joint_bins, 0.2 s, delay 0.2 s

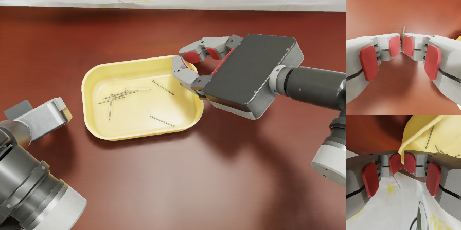R joints -45 114 -144 43 18 -45 7, 633 54 58, 47 52 -71, -74 67 0, 9. L joints -121 -94 136 -94 1 111 -72, 523 354 20, 34 16 -93, 44 -90 0, 11. Camera 313 112 769, 27 -5 -96, -6 -100 3

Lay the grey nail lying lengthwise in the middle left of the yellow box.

128 128 128 128 128 128 128 22 129 128 128 128 129 127 128 27
